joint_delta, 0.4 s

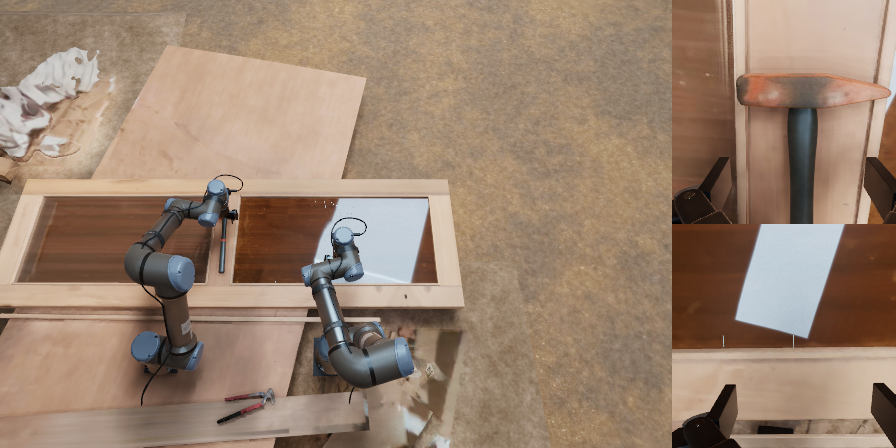R joints -74 -68 -128 -74 90 15, 337 -401 170, 0 0 -100, 0 -100 0, 87. L joints -99 -119 -91 -61 97 -13, 610 159 60, -1 12 -99, 4 -99 -12, 87. Camera -373 -358 1977, 45 -1 -89, 0 -100 1

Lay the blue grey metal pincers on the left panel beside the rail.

R500500500500500500501 L500508507487500500501
